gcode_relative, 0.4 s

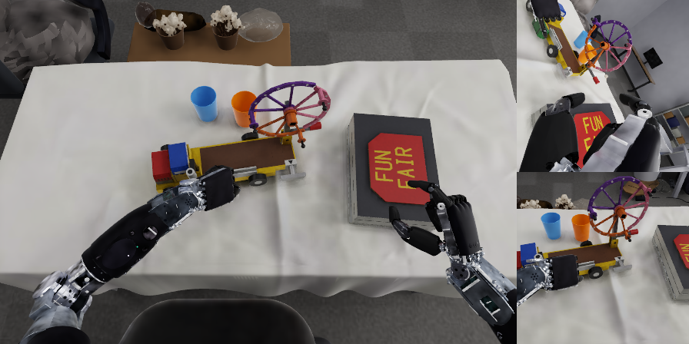R 321 -281 201, 77 61 -21, 51 -38 77, 47, tips 28 6 146, 17 75 142, 2 26 75, -14 30 76, -32 34 79. L 417 73 28, 53 7 -84, 11 -99 -1, 69, tips -16 2 143, -7 93 137, 6 33 70, 22 35 69, 39 39 69. Camera 112 -23 772, 42 0 -91, -1 -100 0

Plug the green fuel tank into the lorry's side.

T1 G91 G1 X0.0 Y0.0 Z0.0 A0.0 B0.0 C0.0 S49.5
T2 G91 G1 X5.1 Y0.9 Z0.1 A0.0 B0.0 C0.0 S23.2
